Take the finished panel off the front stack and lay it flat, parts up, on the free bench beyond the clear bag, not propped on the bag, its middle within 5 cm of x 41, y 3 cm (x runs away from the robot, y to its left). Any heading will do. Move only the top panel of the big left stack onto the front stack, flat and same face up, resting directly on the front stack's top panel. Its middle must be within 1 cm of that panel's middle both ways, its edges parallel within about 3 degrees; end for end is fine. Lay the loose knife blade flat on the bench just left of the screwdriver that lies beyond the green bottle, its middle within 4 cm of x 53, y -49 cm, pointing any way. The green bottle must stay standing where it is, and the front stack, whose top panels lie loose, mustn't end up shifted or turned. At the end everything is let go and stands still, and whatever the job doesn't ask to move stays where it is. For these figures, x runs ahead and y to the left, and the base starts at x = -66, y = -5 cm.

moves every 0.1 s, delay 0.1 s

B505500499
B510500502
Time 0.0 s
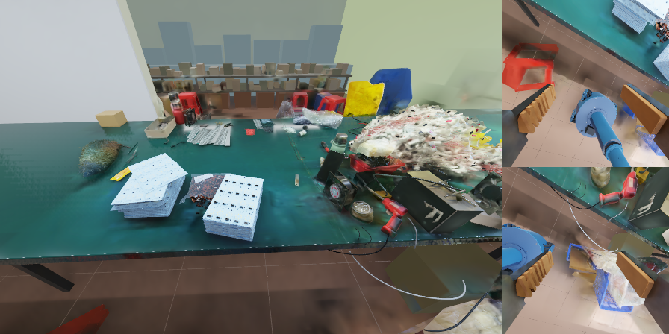C537 R622576283498595530587487548068 L379568265500595531586485549068 E500537

B515500503
B517500504
B518500504
B518500505
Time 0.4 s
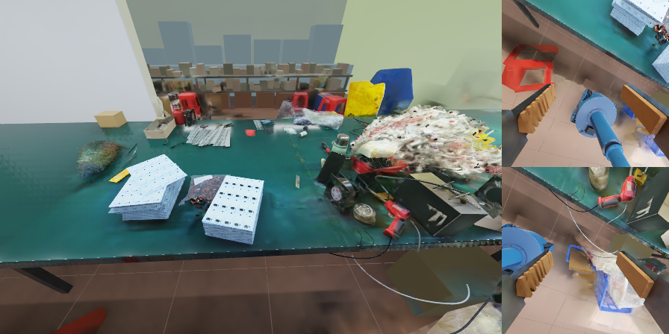C536 R621576282498595530587487547068 L377568267500595531587485548068 E500537

B518501505
B518501505
B518501505
B518501506
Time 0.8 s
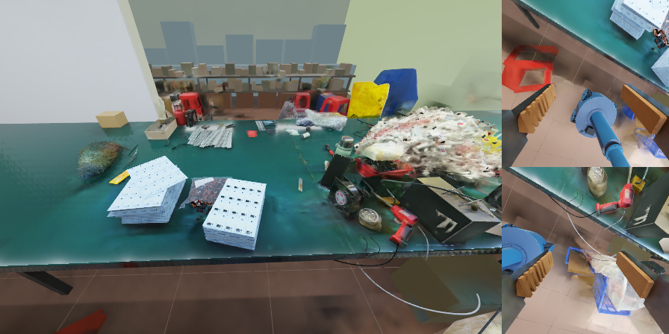C537 R620577283498595530587487548068 L376568267500595531586485548068 E500537

B518501506
B518501505
B518501505
B519501505
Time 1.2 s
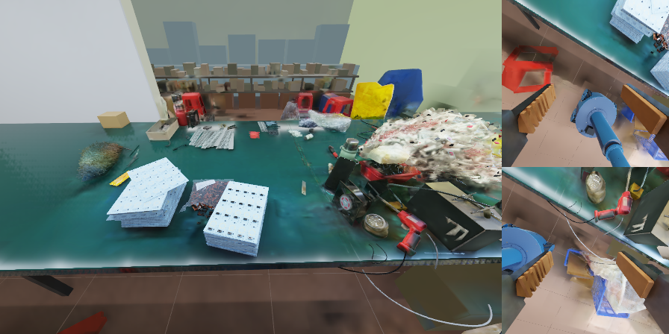C536 R618574279498595530587487547068 L375566263500595531587485548068 E500537

B519501505
B519501506
B518501506
B518501505
